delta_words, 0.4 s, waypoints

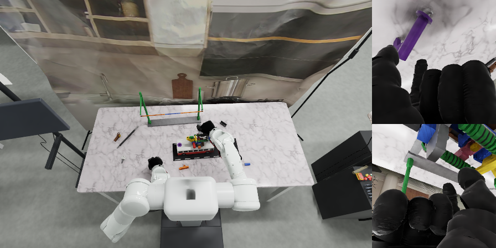R 67 1183 657, -52 85 -4, 13 3 -99, 20, tips 5 -147 196, -6 -162 186, -12 -132 120, 20 -127 119, 24 -145 107. L -222 1326 479, 17 98 14, -63 0 78, 33, tips -17 136 210, -9 172 196, -15 134 118, 3 130 110, 11 131 104. Camera 1382, -2 85 52, 100 2 0

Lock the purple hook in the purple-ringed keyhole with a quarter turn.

R right 0 tipaway 0 open 3t500500500i500500500r500500500 L left 6 down 31 near 4 ccw 1 close 6t503503499i502497499r500500500
